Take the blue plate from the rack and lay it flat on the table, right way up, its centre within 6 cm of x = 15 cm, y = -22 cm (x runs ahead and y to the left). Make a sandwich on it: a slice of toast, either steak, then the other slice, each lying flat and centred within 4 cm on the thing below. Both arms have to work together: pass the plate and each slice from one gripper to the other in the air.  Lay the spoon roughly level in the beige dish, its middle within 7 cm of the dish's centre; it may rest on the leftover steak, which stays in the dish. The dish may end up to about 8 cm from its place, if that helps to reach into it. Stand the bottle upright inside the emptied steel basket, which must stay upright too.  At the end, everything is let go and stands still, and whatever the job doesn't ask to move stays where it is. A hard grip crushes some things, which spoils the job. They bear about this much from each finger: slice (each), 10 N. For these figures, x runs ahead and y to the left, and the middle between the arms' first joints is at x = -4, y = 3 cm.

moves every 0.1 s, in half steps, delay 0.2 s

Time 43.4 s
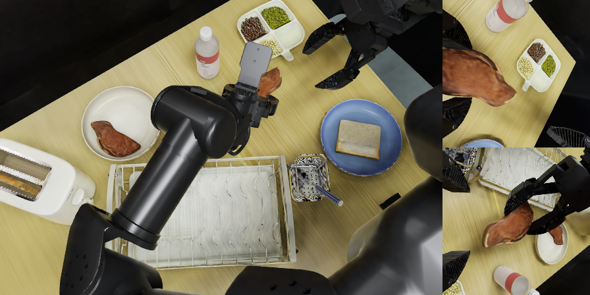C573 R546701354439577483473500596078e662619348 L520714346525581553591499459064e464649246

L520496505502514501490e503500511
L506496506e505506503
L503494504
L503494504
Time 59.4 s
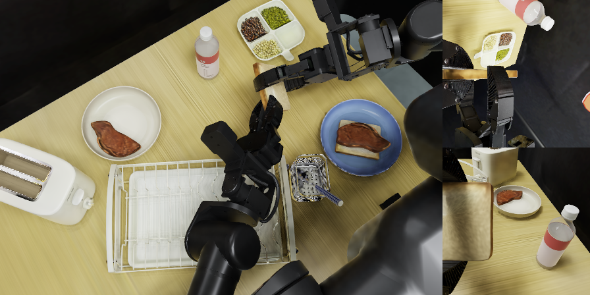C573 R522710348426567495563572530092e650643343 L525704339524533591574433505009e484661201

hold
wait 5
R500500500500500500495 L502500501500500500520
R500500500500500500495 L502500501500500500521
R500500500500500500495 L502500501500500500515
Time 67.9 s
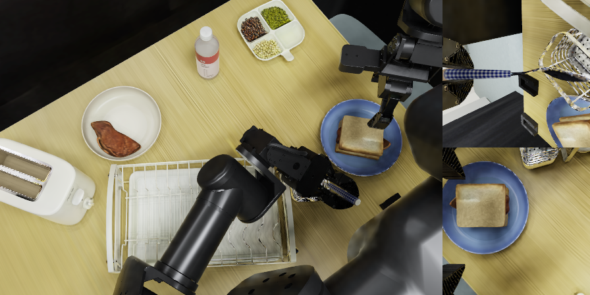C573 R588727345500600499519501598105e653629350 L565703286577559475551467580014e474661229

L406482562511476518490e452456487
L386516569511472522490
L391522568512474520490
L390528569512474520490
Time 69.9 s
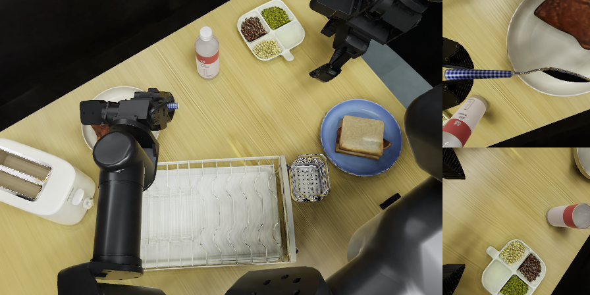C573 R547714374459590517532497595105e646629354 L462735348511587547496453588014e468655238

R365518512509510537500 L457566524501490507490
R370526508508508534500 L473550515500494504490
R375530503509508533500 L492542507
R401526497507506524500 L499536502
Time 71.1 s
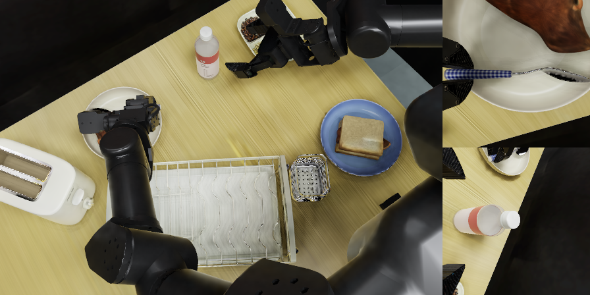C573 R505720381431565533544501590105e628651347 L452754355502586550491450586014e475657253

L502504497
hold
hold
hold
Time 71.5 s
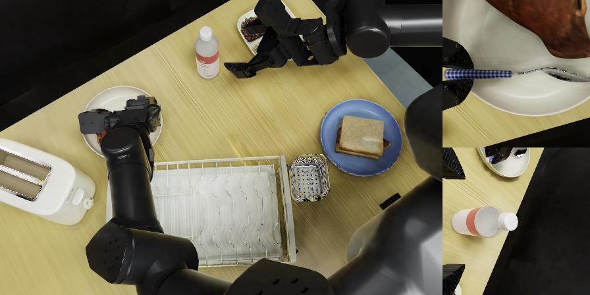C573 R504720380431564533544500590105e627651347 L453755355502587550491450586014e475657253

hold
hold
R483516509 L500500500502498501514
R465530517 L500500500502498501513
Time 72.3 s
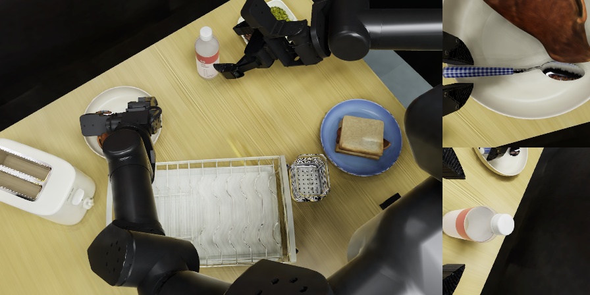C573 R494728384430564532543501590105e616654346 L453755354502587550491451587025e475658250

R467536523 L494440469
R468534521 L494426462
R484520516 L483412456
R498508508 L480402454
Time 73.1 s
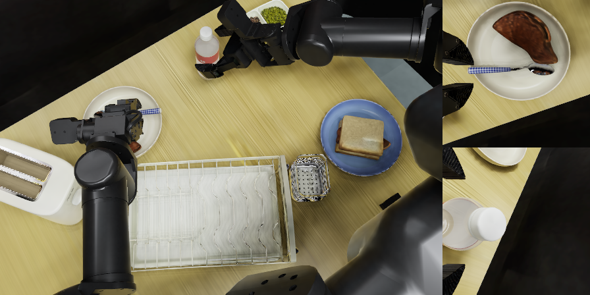C573 R486736389431564533543500590105e602656343 L448728340502587549491451587025e466654228

R502500501500500500460
R502500501500500500460
R502500501500500500460
R502500501500500500460
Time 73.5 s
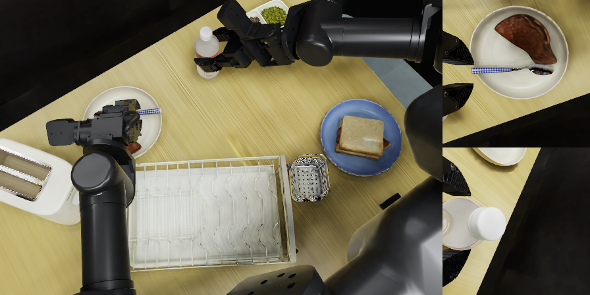C573 R486736389431564533543500590061e602656343 L448727339502587550491451586025e466654227

R502500501500500500460
R502500501500500500460
hold
hold
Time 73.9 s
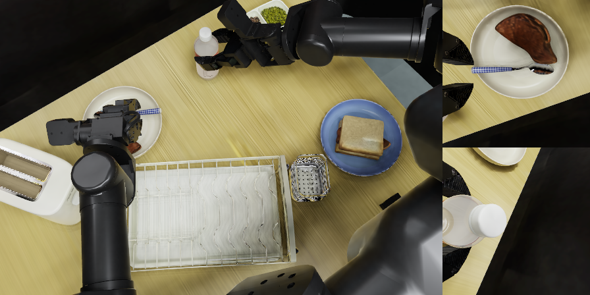C573 R486736389431564533543500590060e603655343 L448727339502587550491450586025e466654227

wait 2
R500482500
R501464498
R509438489
R517422477
R529406461
R535398449
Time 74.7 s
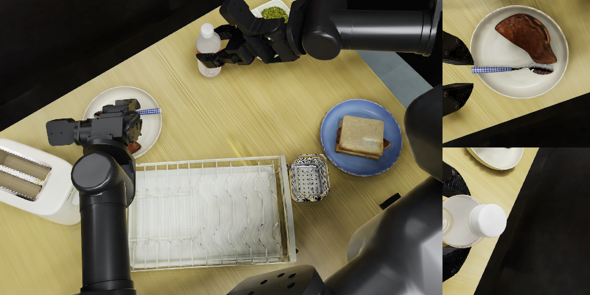C573 R489726386431565533544500590060e610654346 L448727339502587550491450586025e466654227

R546410434502492501490e575494501
R556426419502488501490e580496492
R569454410502488501490
R570470404501484503490
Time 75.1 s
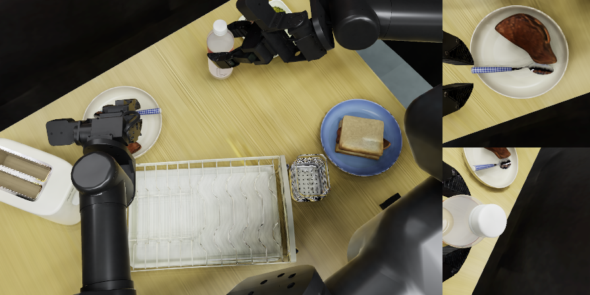C573 R499708372430565530540500592060e625651347 L448727339502587550491450586025e466654227

R574488400500482500490
R575496398498480499490
R576500396498480499490
R577500399501480498490e576476471
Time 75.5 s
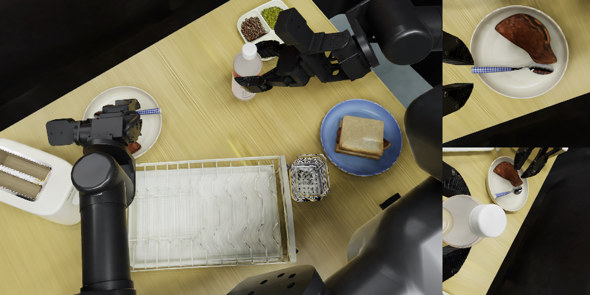C573 R513704353426564521528500596060e642647344 L448727339502587550491450586025e466654227

R574502397500480500490e570474468
R571500402498482499490
R558502425498486499490
R541502443498490499490
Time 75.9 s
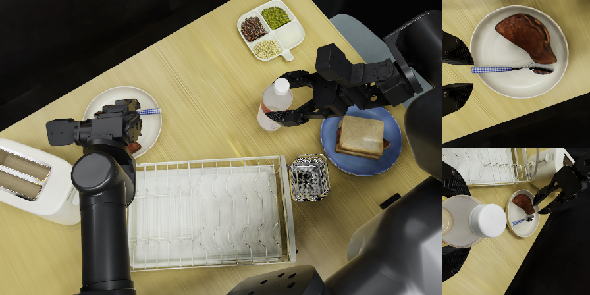C573 R528703333424564512515499599060e656641340 L448727339502587550491450586025e466654227

R521502471
R506500490
hold
hold
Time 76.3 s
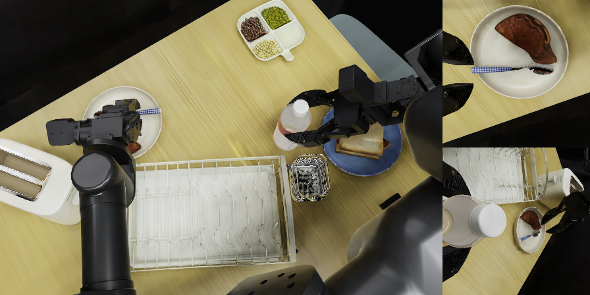C573 R533704326424564508510500599060e661637339 L448727339502587550491450586025e466654227

R515502481
R530502462
R548508435
R557508422
R559514419
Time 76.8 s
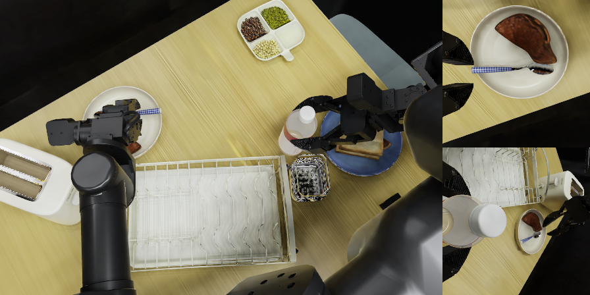C573 R538703320423564509511499599060e664635337 L448727339502587550491450586025e466654227

R556516424
R536532452
R518546476
R506556494
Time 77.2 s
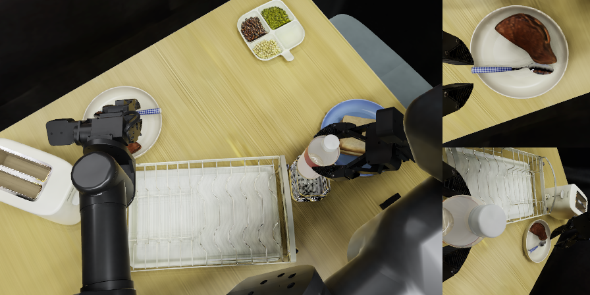C573 R548707307424564508510500599060e669633333 L448727339502587550491450586025e466654227

R500558496
R500568496
R501578498e492540468
R504570497e494536469
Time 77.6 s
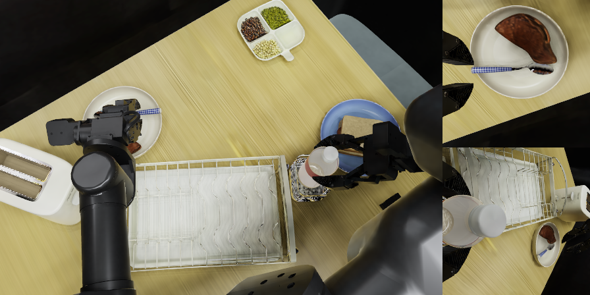C573 R549718306424564508510500599060e668637330 L448727339502587550491450586025e466654227

R502556501
R497540501
R497532501
R498518499500500500531
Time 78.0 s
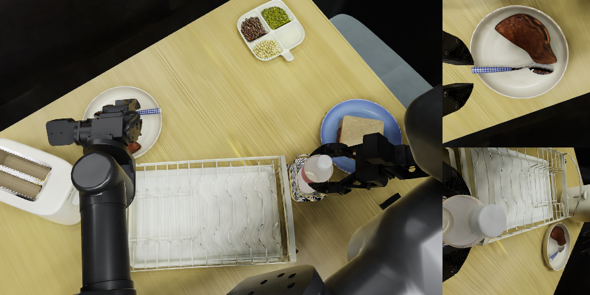C573 R549730306424564508510500599060e667643326 L448727339502587550491450586025e466654227

R499506497500500500531
R499500497500498500527
R499500497500500500512
hold
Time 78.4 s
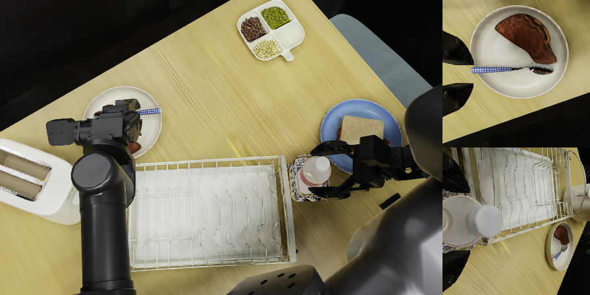C573 R549732306424565508510500599087e666645325 L448727339502587550491450586025e466654227

hold
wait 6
R517494498
R534488496
R556482494
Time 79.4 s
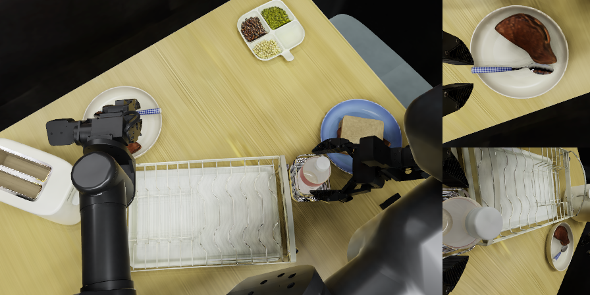C573 R550732305424564508511500599090e667643325 L448727339502587550491450586025e466654227

R567478494
R574476495
R573474497
R567464515
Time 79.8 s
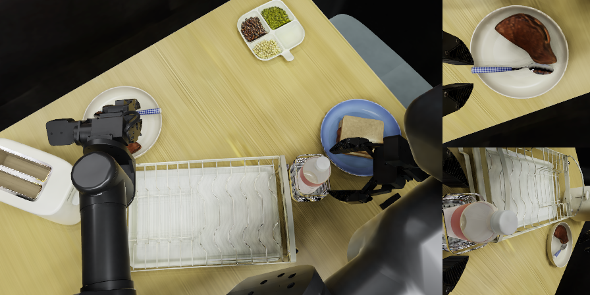C573 R562727305424564508511500599090e672633328 L448727339502587550491450586025e466654227

R563458531
R548464534
R533472527
R516484516
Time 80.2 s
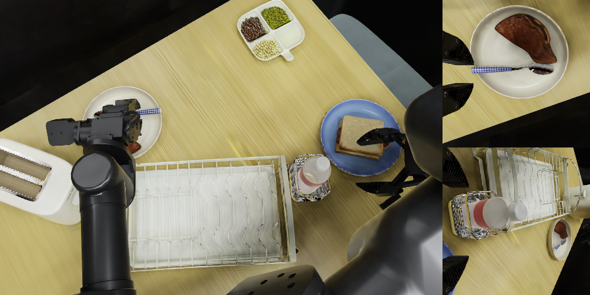C573 R574719309424564508511500599090e676619332 L448727339502587550491450586025e466654227

R505496507
hold
hold
hold
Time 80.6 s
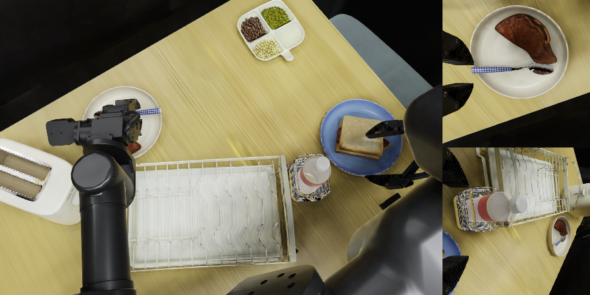C573 R576718311424565508511500599090e676614333 L448727339502587550491450586025e466654227

hold
hold
hold
hold
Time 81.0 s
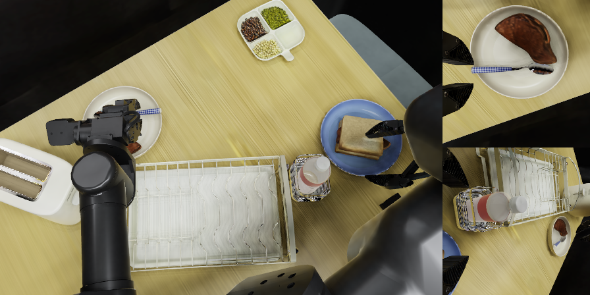C573 R576718311424565508511500599090e676614333 L448727339502587550491450586025e466654227

hold
hold
hold
hold
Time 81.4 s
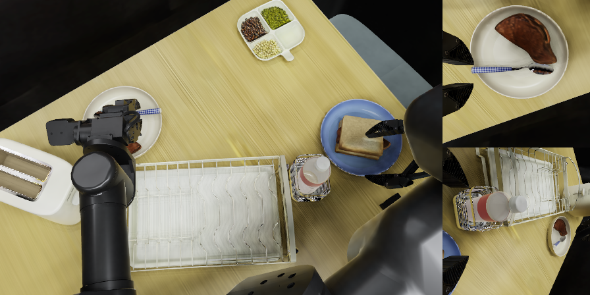C573 R576717311424565508511500599090e676614333 L448727339502587550491450586025e466654227

hold
hold
hold
hold
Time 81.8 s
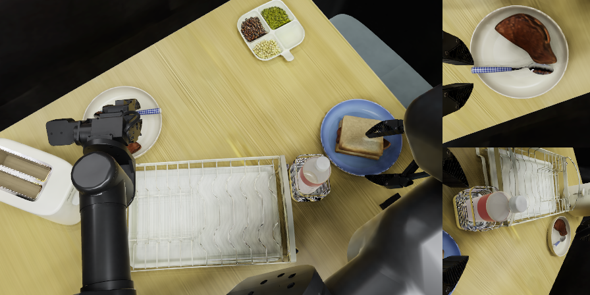C573 R576717311424565508511500599090e676614333 L448727339502587550491450586025e466654227

done
